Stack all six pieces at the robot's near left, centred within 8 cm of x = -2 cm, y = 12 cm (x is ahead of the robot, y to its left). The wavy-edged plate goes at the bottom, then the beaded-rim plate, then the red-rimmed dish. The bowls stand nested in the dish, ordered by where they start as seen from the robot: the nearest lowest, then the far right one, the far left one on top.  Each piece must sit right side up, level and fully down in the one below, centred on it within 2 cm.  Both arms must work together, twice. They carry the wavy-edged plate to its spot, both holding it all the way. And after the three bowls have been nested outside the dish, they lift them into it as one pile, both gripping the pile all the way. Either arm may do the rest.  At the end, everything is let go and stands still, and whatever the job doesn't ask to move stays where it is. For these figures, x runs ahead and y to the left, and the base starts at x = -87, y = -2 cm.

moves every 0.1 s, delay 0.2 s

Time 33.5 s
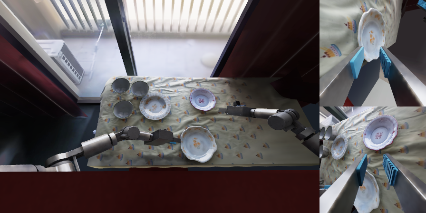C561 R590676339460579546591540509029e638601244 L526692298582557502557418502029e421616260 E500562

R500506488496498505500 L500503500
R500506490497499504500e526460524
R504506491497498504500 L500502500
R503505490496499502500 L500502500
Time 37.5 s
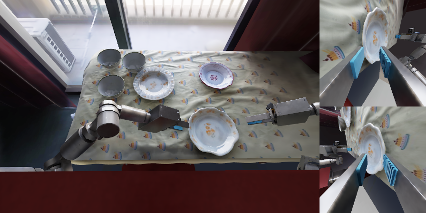C562 R590633304422562503562578503029e630610248 L526635298582557502557418502029e420619258 E500562

R500503497499499501500
R500503497499499501500
R500502497499499502500
R500503497 L500500500
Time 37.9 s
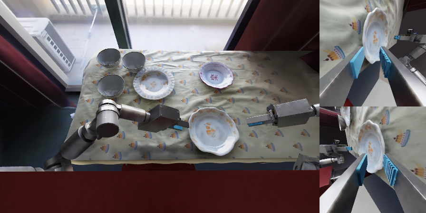C562 R588638303421561502561579502029e626616249 L524638299582557502557418502029e418623259 E500562

R500503497499499501500
R500502496
R500502497499499502500
R500503497
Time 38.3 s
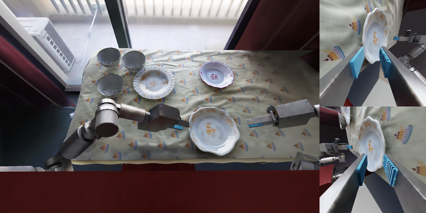C562 R588637301419559500559581501029e625616250 L524637299582557502557418502029e418623260 E500562

R500502498
hold
hold
hold
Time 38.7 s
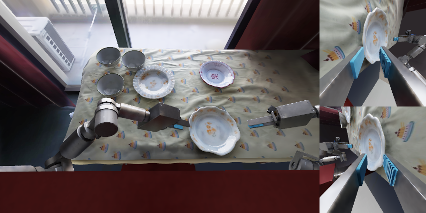C563 R592632298418558498558582501029e628612248 L527632296582557503557418503029e422619256 E500562

hold
R498507500 L502506501
R497512500 L504512501
R497514499 L504515501
R498509499 L502509500
R497509500 L503508500
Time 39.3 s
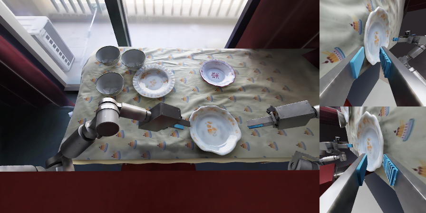C563 R591633298418558498558582501029e627612248 L528632296582557503557418503029e423618257 E500562

R495511500 L506511501
R495513500 L506513501
R497509500 L504509501
R494508500 L506508500
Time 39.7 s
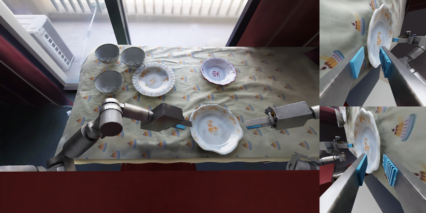C562 R584635302418558498558582502029e621614252 L524635300582557503557418503029e419619260 E500562

R491508500 L510508500499499499500
R491507500 L509507500e501502503
R492507500 L508506500e500501506
R492507499e496506499 L508506501
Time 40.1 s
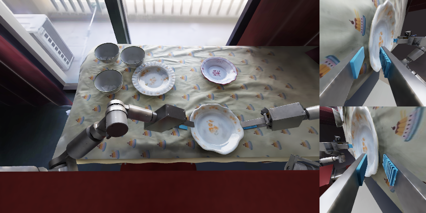C562 R581637302419558498558581501029e619615251 L527637300582557504557418504029e420619259 E500562

R494505499 L506505500
R495504500 L505504500
R494505500 L506505500
R496503500 L504503500
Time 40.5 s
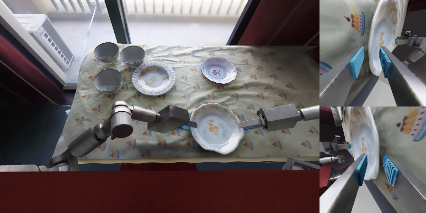C562 R584636305418558497558582502029e624614253 L536636304582557504557418505029e427616263 E500562

R499501500500500501471 L501500500501501500471
R500501500500500501471 L500500500501501500471
R500501500500499501494 L501500500500500500494
R501501500500500500495 L501500500500500500494
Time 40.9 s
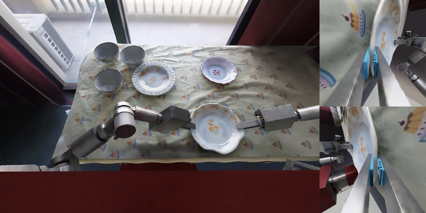C562 R583637305418558497558582502006e624614252 L537637304582557504557418504007e428616263 E500562

R500501500500500500495 L500500500500500500494
R500494500 L500494500
R500488500 L500488500
R500482500 L500482500
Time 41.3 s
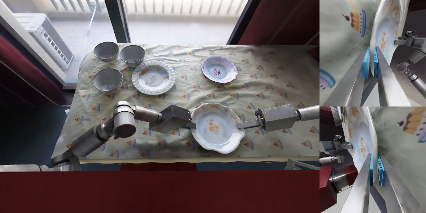C562 R583636305418557497557582503006e625614252 L537636304582557504557418505007e428616264 E500562

R500479500 L500479500
R501488501 L500487500
R501497501 L500496500e497496503
Le497496502
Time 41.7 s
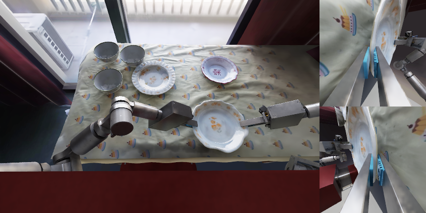C562 R583629305418557497557582502006e626613254 L537630304582557504557418505007e429615266 E500562

hold
hold
hold
R499493500 L499493500
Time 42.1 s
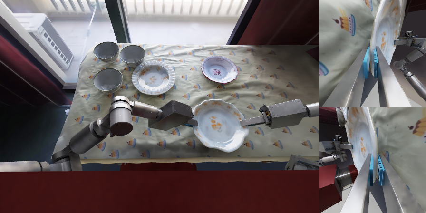C562 R583629305418557497557582503006e626612255 L537629304582557504557418505007e429614267 E500562

R497487500 L498487500
R492487501 L493487501
R488488501 L488488501
R479484502 L479484502
R471480503 L471480503
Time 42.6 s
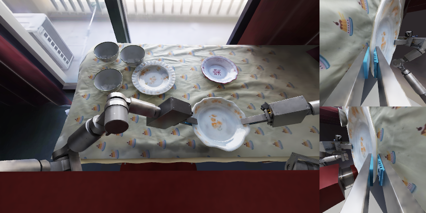C562 R581624305418557497557582503006e626612257 L535624304582557504557418505007e428613269 E500562

R464476504 L463476505e474496515
R458473505 L458473505e471494518
R470483503 L470483504
R484493502 L484494502
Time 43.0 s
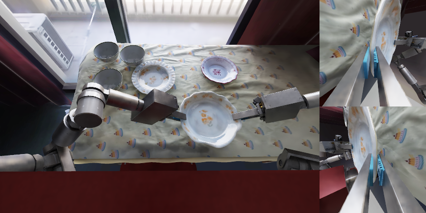C562 R567614306418557497557582502006e621612262 L521614305582557504557418505007e421613273 E500562

R487496502 L487497501
R487496501 L487496502
R487497501 L487496502
R491498501 L491497501
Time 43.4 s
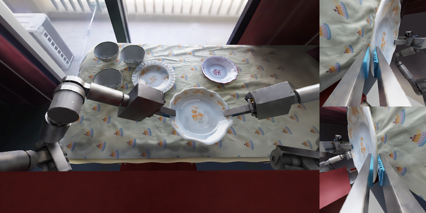C562 R558610307418557497557582503006e617612267 L513610306582557504557418505007e414611275 E500562

R491499501 L491499501
R487500502 L487501501
R486501502 L486501501
R488501501 L488501501
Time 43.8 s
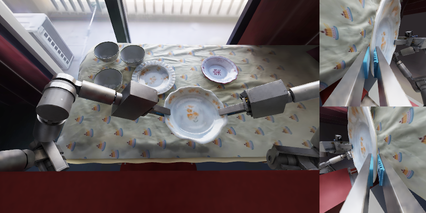C562 R554609308418557497557582503006e615612268 L508609307582557504557418505007e411611275 E500562

R488502501 L488502501
R487503501 L487503502e483499500
R487503501 L487504502e481498500
R488503501 L488503501
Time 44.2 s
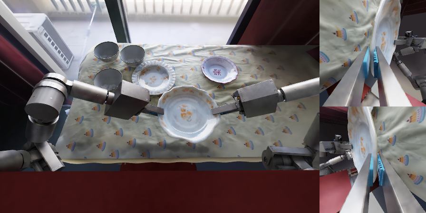C562 R548610308418557497557582503006e611613269 L503610307582557504557418505007e406611275 E500562

R488503501 L488503501
R487504502 L487504501
R487504502 L486504501e446469516
R488503501 L487504501e456471512
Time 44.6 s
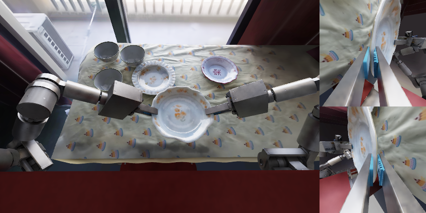C562 R543611309418557497557582503006e608614269 L497611308582557504557418505007e395608276 E500562

R488503501 L487504501
R487504501 L487504501
R487504501 L486504502
R488503501 L488504502
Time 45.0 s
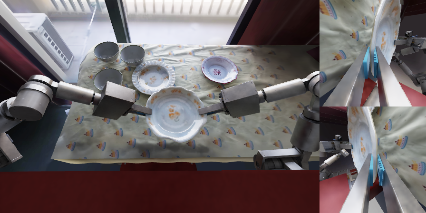C562 R537613309418557497557582503006e605615268 L492613308582557504557418505007e377597280 E500562

R488503501 L488503501
R487504501 L487504501e481486497
R487504502 L487504501
R488503502 L488503501
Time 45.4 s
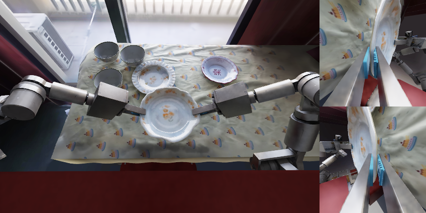C562 R532614309418557497557582503006e601615268 L486614308582557504557418505007e369591279 E500562

R488503501 L488504501
R487504501 L487504501
R487504501 L487504501
R488503501 L489503501
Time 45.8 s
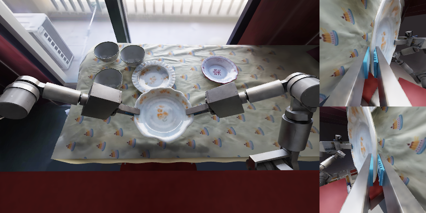C562 R526615310418557497557582503006e598616268 L481616309582557504557418505007e364588276 E500562

R488503501 L488503501
R487503502 L487504501e492500490
R487504502 L487504501e493500491
R488503501 L488503501
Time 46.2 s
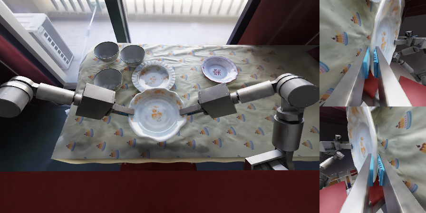C562 R521617310418557497557582503006e595616267 L476617309582557504557418505007e359585273 E500562

R488503501 L488503501
R487504501 L487504502
R487504501 L487504502
R488503501 L489503501
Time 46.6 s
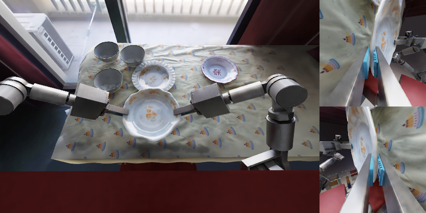C562 R516618311418557497557582503006e592616267 L470618310582557504557418505007e356584270 E500562

R488503501 L488503501
R487504502e502499503 L487504501e489485496
R487504502e504499503 L487504501e489484496
R489503501 L488503501
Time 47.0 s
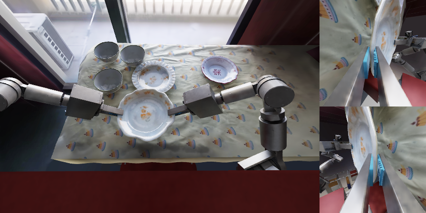C562 R510620311418557497557582503006e589616267 L465620310582557504557418505007e353581267 E500562

R488503501 L488503501
R487503502 L487503501
R487503502 L488503501
R488503501e503498504 L489503501
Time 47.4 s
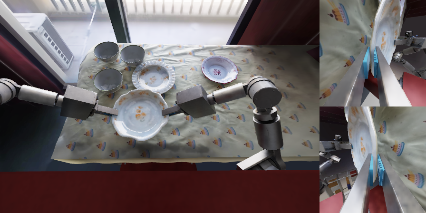C562 R505621312418557497557582503006e589616268 L459621311582557504557418505007e349576265 E500562

R493502500e508498504 L494502500e495490499
R495502501 L495502500e495489500
R492502501 L492502501
R491502501 L492502500
